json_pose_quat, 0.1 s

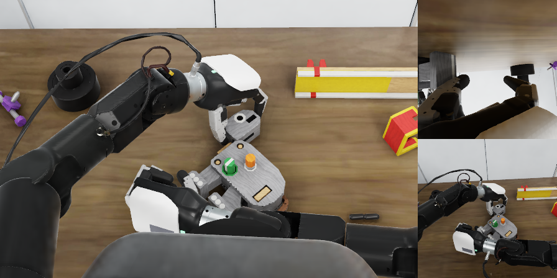R 419 126 47, 86 17 -48, -15 99 8, 55, tips -5 102 187, -5 176 181, -14 122 115, -33 124 111, -52 127 109. L 535 -12 29, -25 -17 -95, 63 -78 -2, 63, tips 9 98 185, 8 181 179, 17 123 114, 36 124 110, 55 127 108. Camera -5 -6 864, 52 5 -85, 0 -100 -6
{"right": {"position": [0.419, 0.126, 0.047], "rotation": [0.504, -0.044, 0.860, 0.072], "gripper": 0.055, "thumb": [-0.005, 0.102, 0.187], "index": [-0.005, 0.176, 0.181], "middle": [-0.014, 0.122, 0.115], "ring": [-0.033, 0.124, 0.111], "little": [-0.052, 0.127, 0.109]}, "left": {"position": [0.535, -0.012, 0.029], "rotation": [0.040, 0.931, 0.331, -0.149], "gripper": 0.063, "thumb": [0.009, 0.098, 0.185], "index": [0.008, 0.181, 0.179], "middle": [0.017, 0.123, 0.114], "ring": [0.036, 0.124, 0.110], "little": [0.055, 0.127, 0.108]}}

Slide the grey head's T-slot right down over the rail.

{"right": {"position": [0.417, 0.127, 0.048], "rotation": [0.504, -0.043, 0.859, 0.072], "gripper": 0.060, "thumb": [-0.005, 0.103, 0.186]}, "left": {"position": [0.534, -0.008, 0.028], "rotation": [0.042, 0.930, 0.335, -0.146], "gripper": 0.046}}
